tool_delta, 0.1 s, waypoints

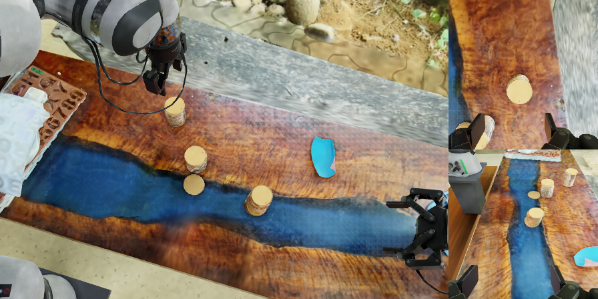R 317 784 193, -74 64 19, 25 0 97, 89. L -128 793 544, 0 100 0, 44 0 90, 74. Camera 978, 0 91 42, 100 0 0

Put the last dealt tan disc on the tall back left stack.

R500500499500500500501 L502500506501499500499
